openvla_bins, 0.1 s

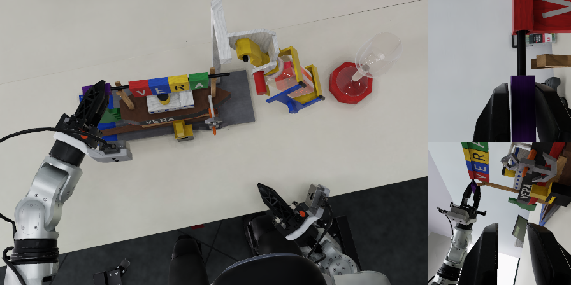R 92 89 745, -69 -72 -7, -2 -8 100, 19. L -182 -86 642, 40 -89 22, -1 24 97, 15. Camera 844, 0 -19 -98

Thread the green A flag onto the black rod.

128 128 128 128 128 128 63 128 128 128 128 128 127 0
